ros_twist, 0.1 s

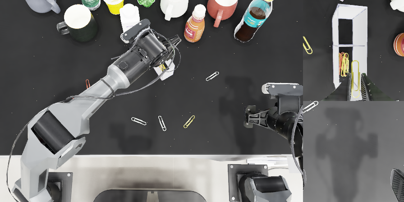R 197 -312 151, 41 -2 -91, -3 -100 1, 98. L 381 -37 114, 35 -14 -93, 46 -84 30, 9. Camera 54 -5 893, 24 -1 -97, -3 -100 0

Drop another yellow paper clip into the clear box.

right_twist: {linear: {x: 0.000, y: 0.000, z: 0.000}, angular: {x: 0.00, y: 0.00, z: 0.00}}
right_gripper: {position: 0.098}
left_twist: {linear: {x: 0.000, y: 0.000, z: 0.000}, angular: {x: 0.00, y: 0.00, z: 0.00}}
left_gripper: {position: 0.004}
